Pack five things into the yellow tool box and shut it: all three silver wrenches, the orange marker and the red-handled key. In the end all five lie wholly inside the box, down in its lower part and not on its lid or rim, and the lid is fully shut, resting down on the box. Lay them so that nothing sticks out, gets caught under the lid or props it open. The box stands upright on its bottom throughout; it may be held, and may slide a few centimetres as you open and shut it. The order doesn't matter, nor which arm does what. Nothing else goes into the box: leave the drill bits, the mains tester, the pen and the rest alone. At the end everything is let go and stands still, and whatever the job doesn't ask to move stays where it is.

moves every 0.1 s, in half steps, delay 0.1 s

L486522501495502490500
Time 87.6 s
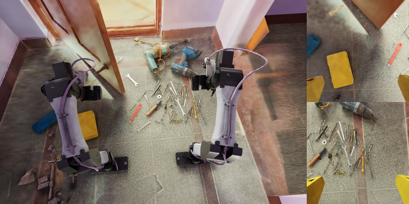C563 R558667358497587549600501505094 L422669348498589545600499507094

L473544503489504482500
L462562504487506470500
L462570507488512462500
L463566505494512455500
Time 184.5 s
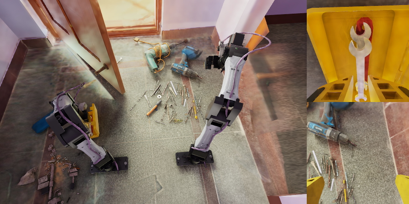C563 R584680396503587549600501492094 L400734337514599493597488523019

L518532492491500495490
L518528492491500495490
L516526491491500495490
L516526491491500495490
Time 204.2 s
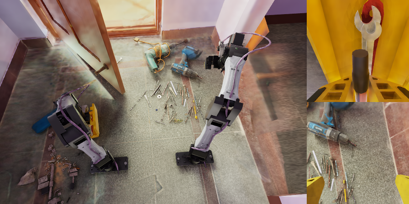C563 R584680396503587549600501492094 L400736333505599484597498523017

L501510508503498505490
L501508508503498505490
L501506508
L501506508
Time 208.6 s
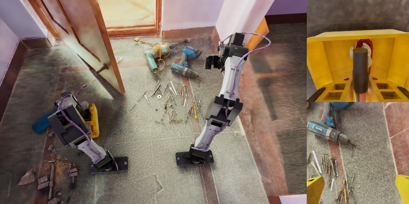C563 R584680396503587549600501492094 L399738342507600501597493522017

L497496503
L497498503
L497498503
L499498504
L499498504
L499498504
L499498504
L499498504
hold
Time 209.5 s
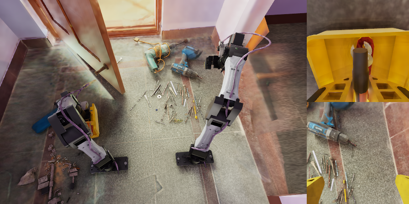C563 R584680396503587549600501492094 L399737342506600501597494522017

hold
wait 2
L500500500500500500514
L500500500500500500508
L500500500500500500506
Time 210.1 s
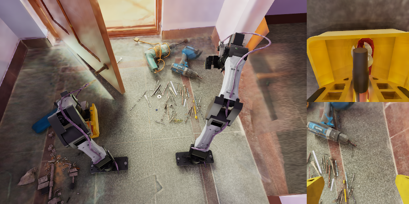C563 R584680396503587549600501492094 L399737342506600501597494522022

hold
hold
hold
hold
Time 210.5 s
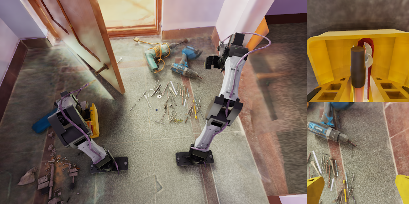C563 R584680396503587549600501492094 L399737342506600501597494522024

L496484499
L489468498
L486448495
L487438491
L495430488
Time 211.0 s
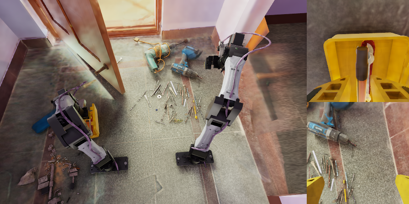C563 R584680396503587549600501492094 L397732344505600503597495523024

L501428487496504496500
L509426487494504498504
L518426486496502499500
L533430481502502504500
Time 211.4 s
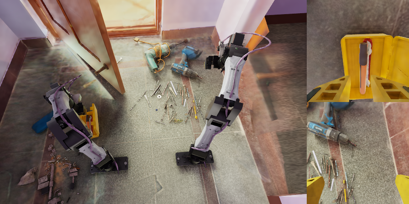C563 R584680396503587549600501492094 L395719345503600505597496523026

L546434482506502508500
L561448479512502513500
L571464480518502516500
L553492480510498509500
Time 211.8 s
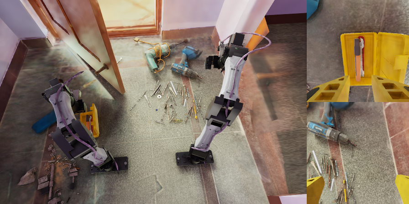C563 R584680396503587549600501492094 L401706343497599514598500521027

L542506486513496509500
L532514497516496512500
L535518494518496510500
L527510503518498510500
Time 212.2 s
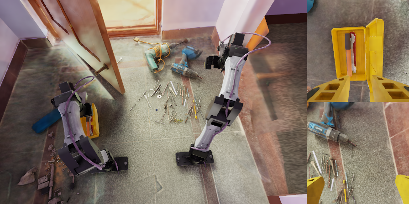C563 R584680396503587549600501492094 L410705339492597521598504521027

L515504508517496507500
L512506508515496508500
L513506506512498505500
L514506505512498505500
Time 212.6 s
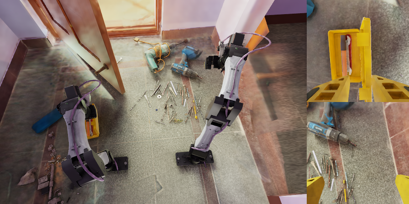C563 R584680396503587549600501492094 L414704338488595530598506521027

L512506505512498505500
L513508503512498505500
L510506504510498504500
L505508507507498504500
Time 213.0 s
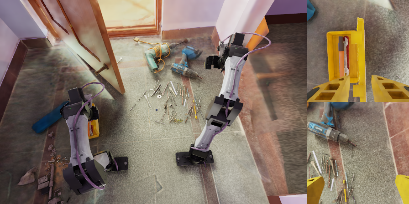C563 R584680396503587549600501492094 L417703337486592536597506522027

L501510508
L499514510
L498514509
L498514509
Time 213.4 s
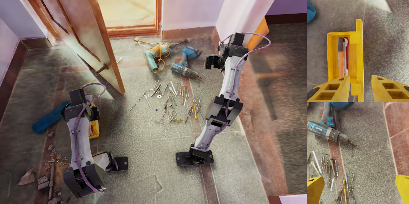C563 R584680396503587549600501492094 L418702337485592537597506523027

L498514509
L499510507
L499506507
L499504504
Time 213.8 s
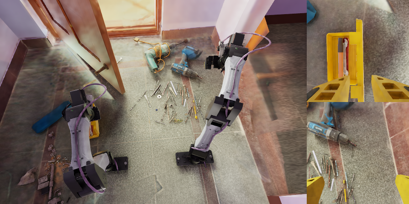C563 R584680396503587549600501492094 L417703338484591538597507523027

L499504501
L500504500
L500504500
hold
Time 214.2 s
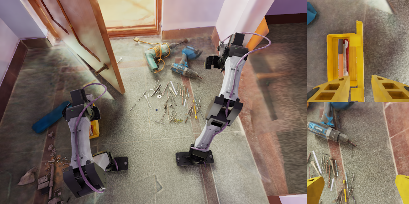C563 R584680396503587549600501492094 L417703338484591538597507523027

hold
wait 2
L499520499
L496538499
L494554500
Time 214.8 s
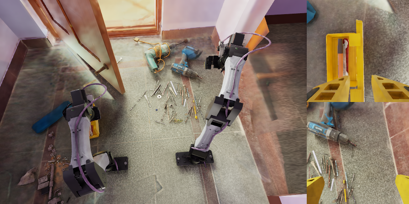C563 R584680396503587549600501492094 L417706338484592537597507523027

L493552505504502498500
L492528512507502501500
L492506512508502499500
L495496509506502500500
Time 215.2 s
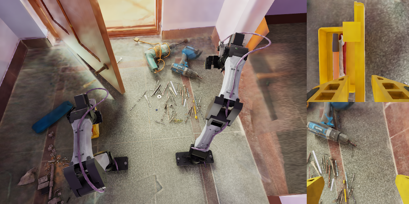C563 R584680396503587549600501492094 L417714337485592536597507523027

L498496506
L486496501505502488500
L476496497507502477500
L467496495509502465500
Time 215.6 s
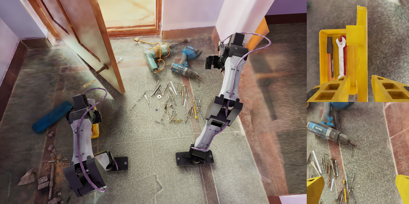C563 R584680396503587549600501492094 L415714337486592537597505525027

L472492499513508458500
L479488503517512454500
L485486505520516451500
L492486506521516449500
